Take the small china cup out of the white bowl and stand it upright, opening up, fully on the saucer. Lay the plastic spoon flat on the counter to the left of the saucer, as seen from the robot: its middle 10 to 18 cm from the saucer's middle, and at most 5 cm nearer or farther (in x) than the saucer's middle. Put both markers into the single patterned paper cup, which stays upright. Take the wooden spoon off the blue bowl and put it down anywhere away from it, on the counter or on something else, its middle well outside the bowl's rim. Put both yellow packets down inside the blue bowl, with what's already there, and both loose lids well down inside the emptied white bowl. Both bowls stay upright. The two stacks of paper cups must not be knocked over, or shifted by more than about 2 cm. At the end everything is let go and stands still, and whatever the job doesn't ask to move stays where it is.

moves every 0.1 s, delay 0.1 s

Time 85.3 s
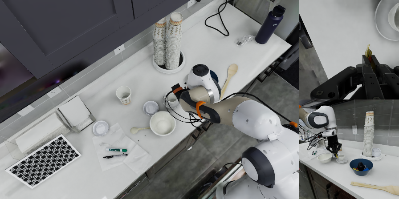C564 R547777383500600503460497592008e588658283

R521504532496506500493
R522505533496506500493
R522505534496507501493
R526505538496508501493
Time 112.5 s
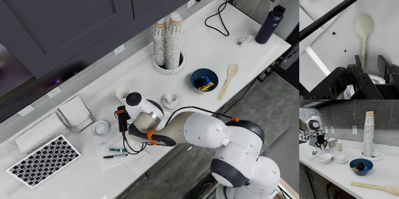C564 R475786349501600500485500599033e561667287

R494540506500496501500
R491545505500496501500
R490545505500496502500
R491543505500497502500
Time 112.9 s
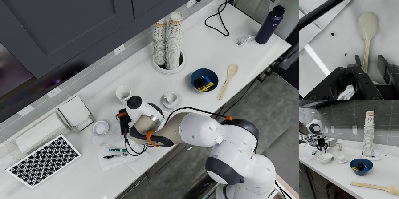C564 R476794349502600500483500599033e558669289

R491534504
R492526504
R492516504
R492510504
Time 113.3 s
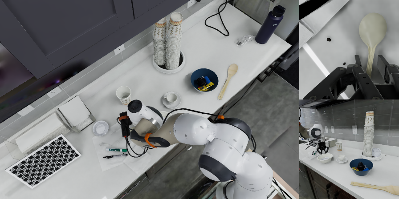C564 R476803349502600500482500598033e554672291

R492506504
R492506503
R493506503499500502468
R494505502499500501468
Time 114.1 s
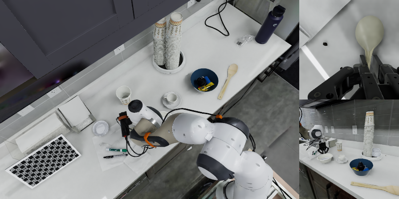C564 R474805350500600500481500598016e553673292

R499503499499500500485
R499503499
R499503499
R500503499
R500503499
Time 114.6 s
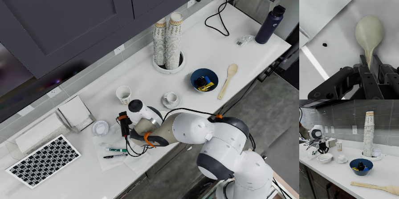C564 R474805350500600500481500598016e553673292

R489492497
R478481495
R469469494
R466459493
R476455507499502497490
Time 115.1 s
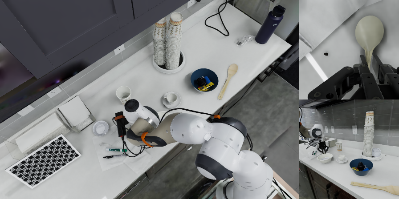C564 R466800349498600500479500598016e552674292

R488455520498503495490
R504463533498505495490
R515470542498506495490
R522477545498506496490
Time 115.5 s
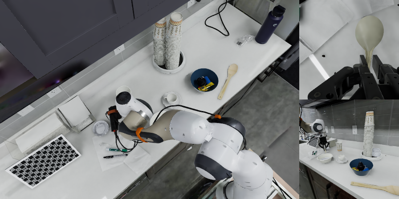C564 R463790356501600498481502598016e551675293

R519482535498504496490
R522485531499507497490
R525486530499511497490
R530485532499514498490
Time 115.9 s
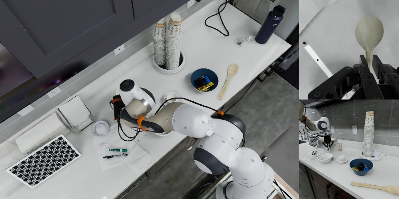C564 R468788367502600497487503599016e552677297

R527485527500514498490
R531488524500515498490
R533491520501516498490
R535493517501517499490
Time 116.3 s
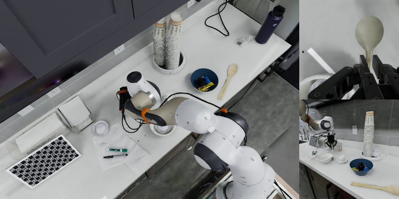C564 R477787377502600497499503600016e554677299

R535494514501516499490
R527493508501512500490
R523493503502511501490
R521492499502510501490
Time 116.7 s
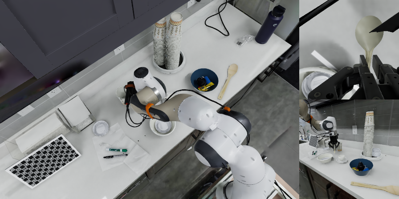C564 R483788382502600497509503600016e555677301

R521492496502509501490
R521490495502509501490
R520489495502508501490
R520488495501508501490
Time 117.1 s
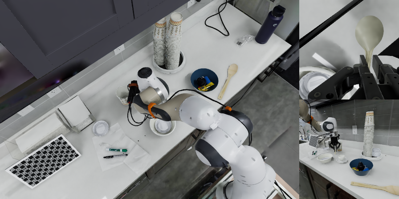C564 R487790384501600498515502599016e556676301

R519488494501507501490
R518488495501507501490
R517488494502507501490
R514487493502506501490
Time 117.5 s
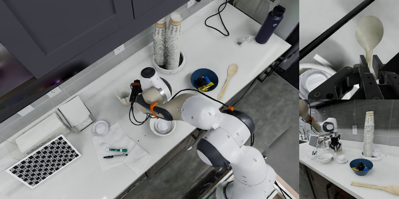C564 R490791385501600499518501598016e557675300

R511487493501505501490
R510486492501504501490
R509486493501504500490
R509486493501504500490
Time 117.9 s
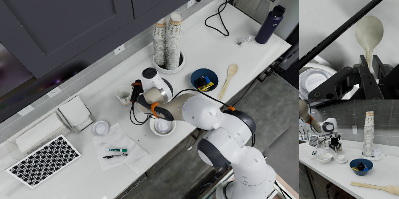C564 R491791385500600499520501598016e558675300

R509486493501504500490
R508487494
R505489495
R503494496
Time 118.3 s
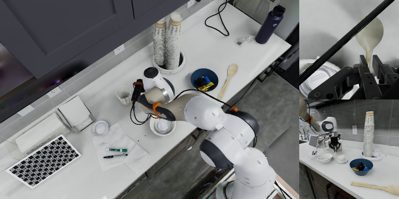C564 R493788384500600499523501597016e559673298

R501498498
hold
R500503502
R500503504
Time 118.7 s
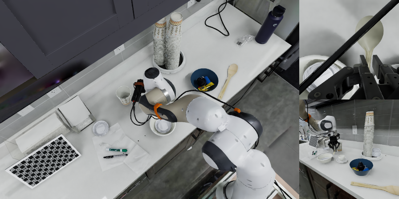C564 R493787382500600499524501597016e561671297

R500502504
R499502504
R499502504
R498502503
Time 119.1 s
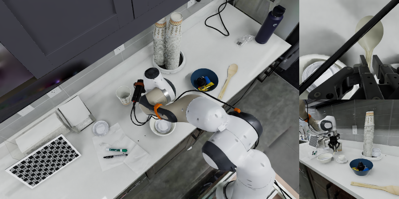C564 R494787382500600500523500597016e561671297

R498502503
R498502503
R498501503
R498500502
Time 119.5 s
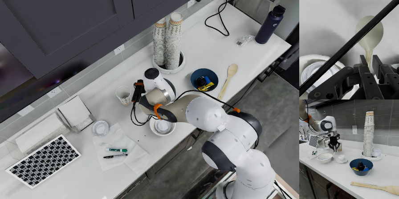C564 R494788383500600500523500597016e560672297

R498499502
R499499501
hold
hold
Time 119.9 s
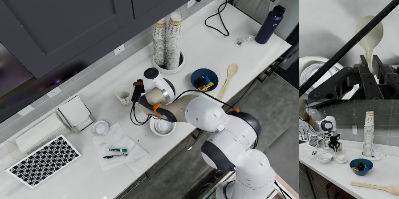C564 R493788383500600500523500597016e560672298

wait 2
R501512499
R501522499
R501522499
R500526500
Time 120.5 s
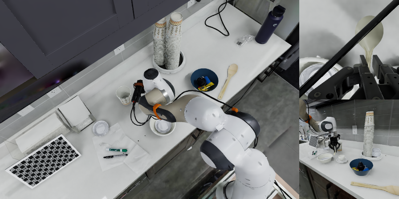C564 R493790383501600500523500597016e559673298

R499524499
R499522499
R499517498
R499514497
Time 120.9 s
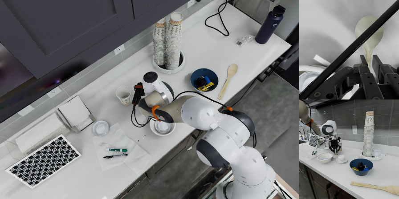C564 R494797384502600500523499597016e556676300

R498511497
R498510497499500503490
R498510496499500503490
R498509496499500503490
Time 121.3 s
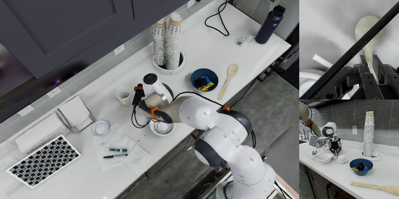C564 R494801384503600501523499597016e555677301

R498509496499500503490
R498509495499500503490
R498507495499500503490
R498505495499500504490
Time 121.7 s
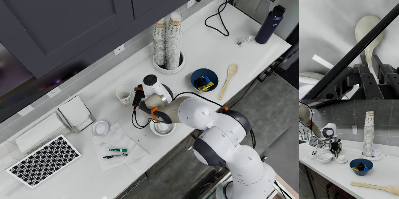C564 R494803384503600501523498597016e554678302

R498502495499500504514
R498501494498500504510
R498501494498500503510
R498501494498500503500
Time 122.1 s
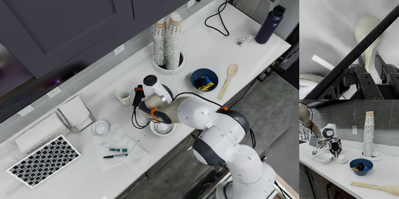C564 R493804384503600501523498597027e554678302

R499501495499500503500
R500500496
R501499497
R502498497
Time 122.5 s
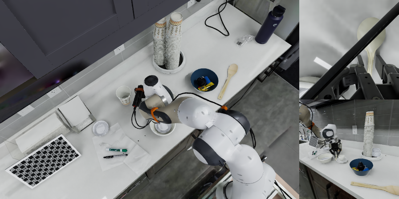C564 R493805384501600500524500597025e554678302

R502498497
R501498497
R501498498
R500498499
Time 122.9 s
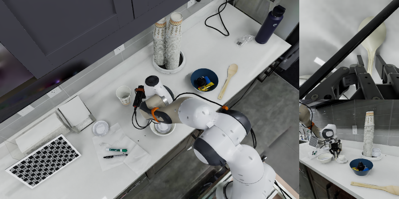C564 R493805383500600500523500597025e555678302

R500498500
hold
hold
hold
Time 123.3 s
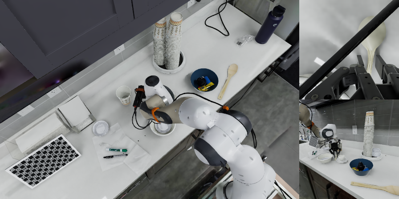C564 R493804383500600500523500597025e555677302

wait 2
R500485501
R500469501500499499500
R497462500499491499509
R495461498499483498509
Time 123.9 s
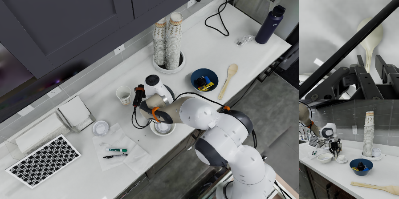C564 R493801383499600500522500598027e556676301

R490466497499477497506
R486473497499474496500
R483479497500473495500
R481482499500473494500
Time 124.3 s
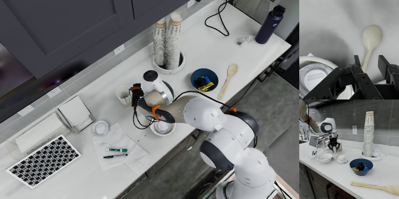C564 R488789381498600500497500600035e559673298

R481484499500473494500
R480485499500472494500
R479487500500472494500
R478489500500473494500
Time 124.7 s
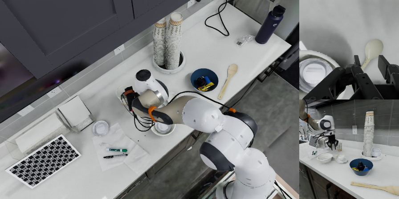C564 R482785378499600500472500596035e558673298

R478492500500473494500
R477494500500473494500
R477495500499473494500
R476496499499473494500
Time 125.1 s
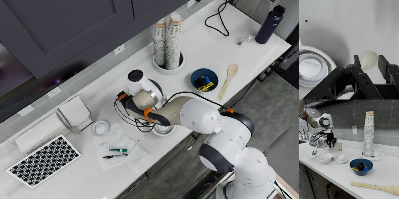C564 R474780374501600499444501583035e556674297

R476496499500473494500
R476497498500473494500
R477498497500473494500
R477498496500473494500
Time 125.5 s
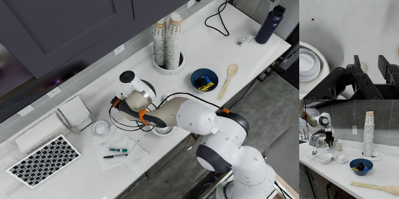C564 R466777370502600499423502564035e554676298

R477499496500473494500
R477500495500473494500
R484502500500481495500
R486503500500483495500
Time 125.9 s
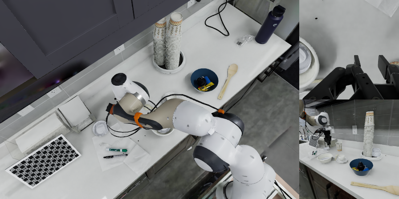C564 R460775366503600498410504544035e552678298

R488503501500484495500
R488503500501484494500
R491503502501489495500
R493504503501490495500
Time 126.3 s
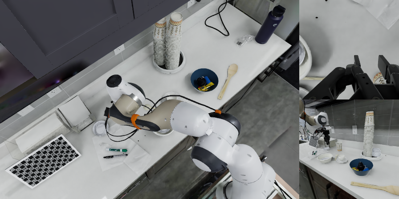C564 R456775363504600498404504527035e550679299

R494504503501491495500
R494504503501491495500
R494504503501491495500
R494504502501491495500
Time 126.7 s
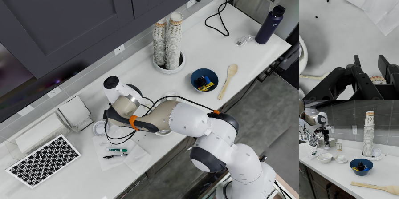C564 R454775362504600498402505519035e549680299

R494504503501492495500
R496504505502494495500
R498505507502497495500
R500505508502499495500
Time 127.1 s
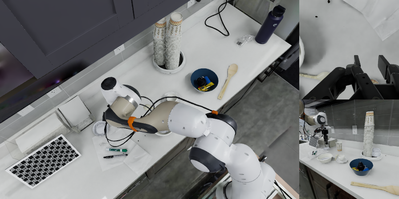C564 R452774360505600498401505511035e548681299

R501505508502499495500
R501505509502500495500
R501505508502500495500
R499504508502500496500
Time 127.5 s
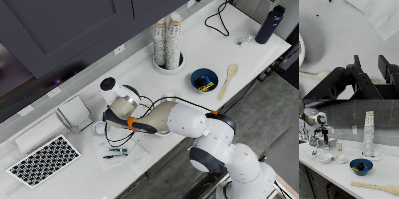C564 R453775361507600498401507510035e547682299

R498502506
R498499504
R499498502
R500497501
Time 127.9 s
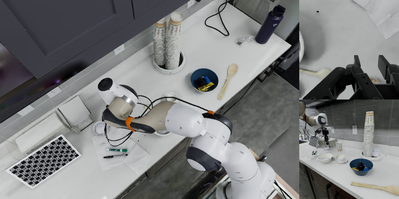C564 R452776362509600499401509509035e545684300

R501498500
R502499500
R502500499
R502500499
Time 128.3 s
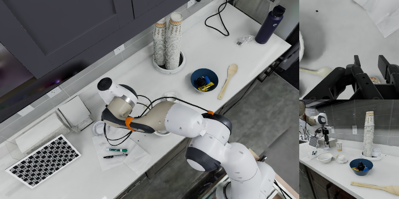C564 R452776363509600500401509510035e545684300

R502500499
R502500499
R502500499
R502500498
R501500498
R501500498
R502500499
R502500499
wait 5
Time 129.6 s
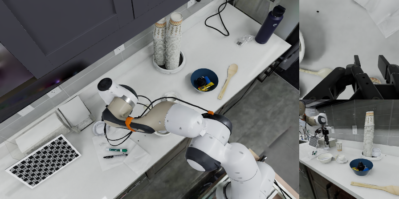C564 R452776362510600500401510510035e545684300

hold
hold
R493500494499492501500
R487499488498484500500
